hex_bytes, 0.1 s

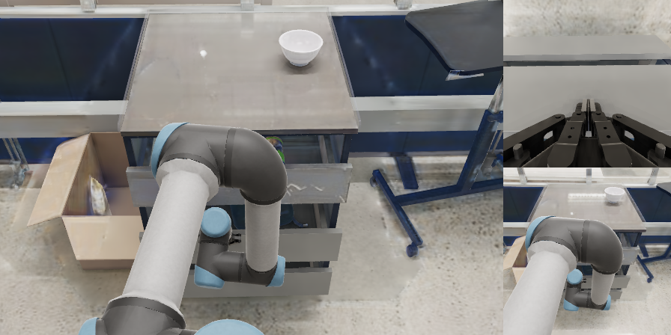R -92 1223 945, -1 89 46, -100 0 -2, 1. Camera 829, 0 69 72, 100 0 0

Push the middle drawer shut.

7CF80181C8017D9801FFF
